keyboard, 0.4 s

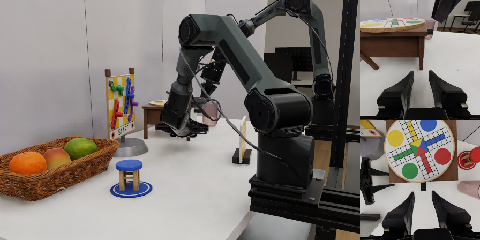R 86 144 1204, -34 94 6, 19 1 98, 41. L 20 239 1088, 16 40 90, 99 -1 -17, 35. Camera 282, 0 18 98, 100 0 0

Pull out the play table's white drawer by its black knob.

R> x1
